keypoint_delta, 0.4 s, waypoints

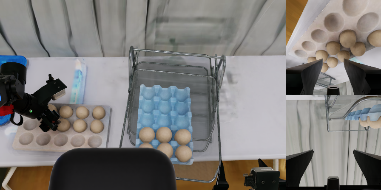R 235 613 264, -5 12 99, -100 -1 -5, 86. L -247 760 473, 33 90 27, -69 4 72, 46. Camera 856, 2 80 59, 100 -3 0

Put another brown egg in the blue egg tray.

R500500500 L469518511494500498491503508
